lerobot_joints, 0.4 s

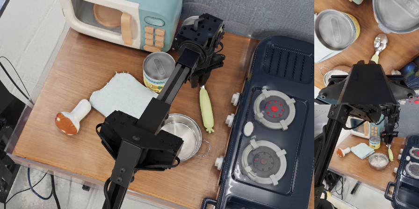R joints -6 45 -30 1 81 -48, 429 -46 66, -11 3 -99, 64 -77 -10, 7. Camera 13 -109 864, 39 13 -91, 32 -95 0
{"j1.pos": -6.4, "j2.pos": 44.7, "j3.pos": -30.0, "j4.pos": 1.2, "j5.pos": 81.5, "j6.pos": -47.9, "grip.pos": 13}

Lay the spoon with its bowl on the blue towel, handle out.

{"j1.pos": -7.0, "j2.pos": 43.7, "j3.pos": -27.3, "j4.pos": -5.1, "j5.pos": 81.5, "j6.pos": -40.1, "grip.pos": 90}
